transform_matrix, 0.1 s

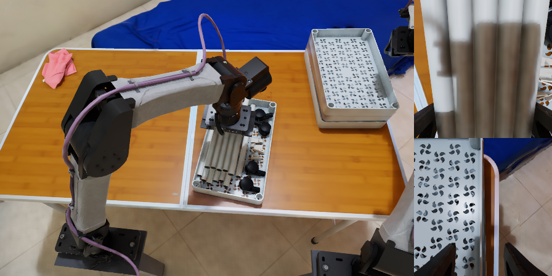R 564 -426 166, 52 5 -86, 7 -100 -1, 40. L 311 18 101, 19 -1 -98, -12 -99 -1, 77. Camera -78 0 731, 49 10 -87, 11 -99 -5
right matrix: 0.853 0.072 0.516 0.564 0.056 -0.997 0.046 -0.426 0.518 -0.010 -0.855 0.166; gripper: 0.040
left matrix: 0.974 -0.116 0.194 0.311 -0.116 -0.993 -0.014 0.018 0.195 -0.008 -0.981 0.101; gripper: 0.077

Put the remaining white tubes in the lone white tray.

right matrix: 0.853 0.072 0.517 0.555 0.056 -0.997 0.046 -0.426 0.519 -0.010 -0.855 0.144; gripper: 0.035
left matrix: 0.974 -0.120 0.192 0.311 -0.119 -0.993 -0.017 0.017 0.193 -0.006 -0.981 0.075; gripper: 0.036
